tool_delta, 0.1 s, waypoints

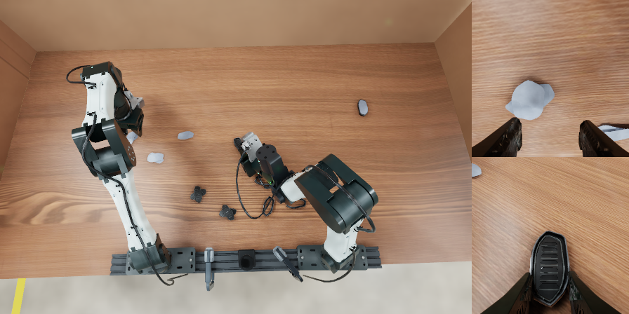R -4 889 327, -52 53 67, 79 1 61, 30. L -381 862 383, 0 96 -28, 99 -3 -13, 39. Camera 903, -4 95 32, 100 4 0

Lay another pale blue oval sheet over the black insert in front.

R500500500500500499495 L501479506504500498500
